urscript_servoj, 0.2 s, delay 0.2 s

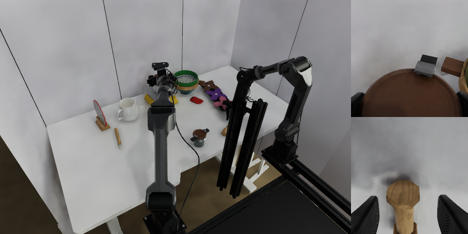R joints 3 94 -50 20 60 57, 234 -228 34, -16 30 -94, -90 -43 1, 49. L joints -33 132 -117 42 19 -44, 587 -14 154, 85 -31 -44, -35 -94 -1, 74. Camera -393 497 848, 64 -40 -66, -53 -85 0
servoj([0.0566, 1.6383, -0.8690, 0.3453, 1.0443, 0.9949]) # right
rq_move(131) # right
servoj([-0.5712, 2.3100, -2.0421, 0.7412, 0.3285, -0.7719]) # left
rq_move(66) # left

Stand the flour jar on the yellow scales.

servoj([0.0622, 1.6864, -0.8555, 0.3767, 0.9962, 0.9587]) # right
rq_move(130) # right
servoj([-0.5711, 2.3197, -2.0151, 0.7911, 0.2953, -0.8346]) # left
rq_move(170) # left
